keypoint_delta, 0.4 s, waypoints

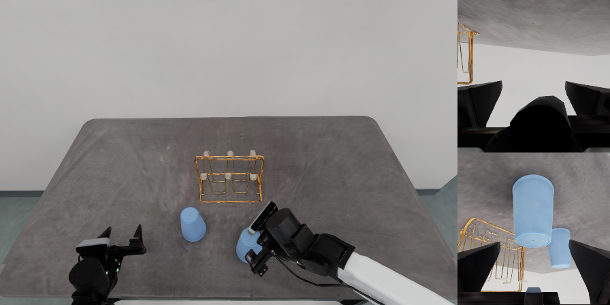R 71 657 243, -41 81 41, -71 0 -71, 89. L -322 677 291, 0 25 97, -99 10 -3, 88. Camera 788, -2 76 65, 100 2 0

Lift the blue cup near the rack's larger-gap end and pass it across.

R476547525501502499500500500 L500500500
